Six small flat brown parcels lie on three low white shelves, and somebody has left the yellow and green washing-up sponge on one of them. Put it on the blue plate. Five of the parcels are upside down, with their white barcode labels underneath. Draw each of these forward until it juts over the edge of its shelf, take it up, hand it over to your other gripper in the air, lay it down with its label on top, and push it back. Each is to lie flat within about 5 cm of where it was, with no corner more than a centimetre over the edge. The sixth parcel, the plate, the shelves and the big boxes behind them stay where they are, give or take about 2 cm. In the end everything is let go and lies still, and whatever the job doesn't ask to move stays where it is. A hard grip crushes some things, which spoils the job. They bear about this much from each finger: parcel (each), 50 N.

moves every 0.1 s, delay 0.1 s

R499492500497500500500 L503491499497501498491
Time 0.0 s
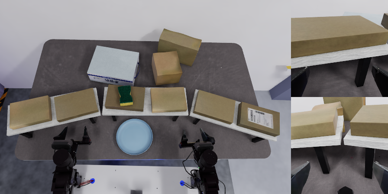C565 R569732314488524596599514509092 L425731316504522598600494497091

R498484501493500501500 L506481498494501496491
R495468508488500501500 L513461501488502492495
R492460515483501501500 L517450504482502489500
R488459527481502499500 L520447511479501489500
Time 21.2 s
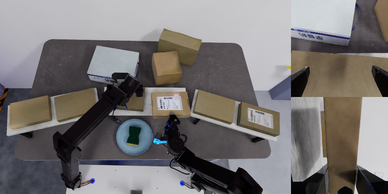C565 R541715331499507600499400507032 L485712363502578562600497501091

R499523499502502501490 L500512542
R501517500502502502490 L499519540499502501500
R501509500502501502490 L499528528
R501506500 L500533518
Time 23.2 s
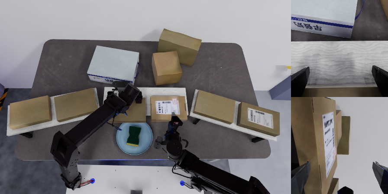C565 R542715326500517599501401517092 L484724358502578563600498500092

R497500531 L489468510502513499487
R497498528 L479466513505524499487
R497497518 L468460513514535502493
R498498508 L467457510524544505500
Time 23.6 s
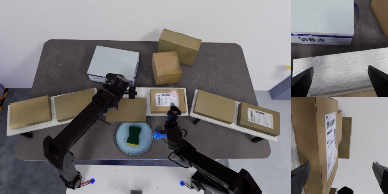C565 R542716337500518598499402518092 L478713362514575564598497482080

R497499491 L468454503532545510500
R496499479 L470452497539543514500
R485504464499496501487 L473452488544539519500
R476508455498493501487 L474452482547536522500
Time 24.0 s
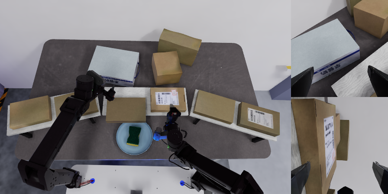C565 R539714333497517599500401517089 L462697363542552575577524441079

R457513460500486502493 L477456473549531526500
R445516468502481503500 L479460466551527529500
R439516476505477504500 L483466460552523532500
R438512481507476505500 L485470456552520534500
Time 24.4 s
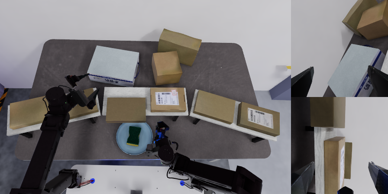C565 R522720318476516596498401516080 L451683353557521579539578451079

R443508490508477505500 L491479460544516530500
R449505496508479506500 L496486466536512526500
R466501501506486505500 L500494479520507515500
R480499503504492503500 L502497489509504507500
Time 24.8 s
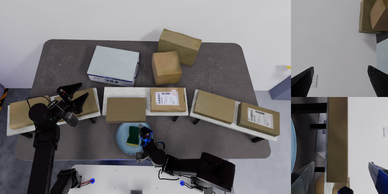C565 R502725315450507586499400508080 L446675340566503575503600494079

R492499503502497501500 L502500495503502502500
R497501500 L502502496
L502501497
R499502499 L502501497
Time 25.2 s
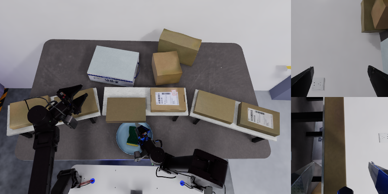C565 R499725316447504585501400505080 L447675339567502574499600499079

R499502499 L502500497
R499502499 L501500498
R499502499
R499502500
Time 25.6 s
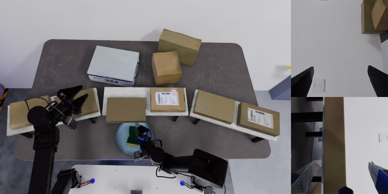C565 R499725316447504585501400505080 L447675338568501574499600499079

R499502500
hold
hold
hold
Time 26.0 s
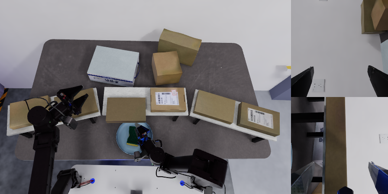C565 R498725316447504584501400505080 L447675338568501573499600499079

R498500505
R495500509501500500500
R490500519
R487499527502499500500
R487499527
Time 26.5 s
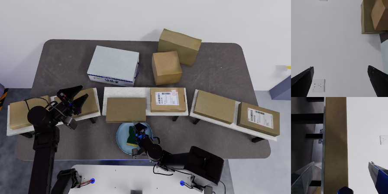C565 R495725321446504584500400505080 L447675338568501573499600499079

R488501524502499500500
R492500515501499500460
R497500507501499500460
R499499502500500500461
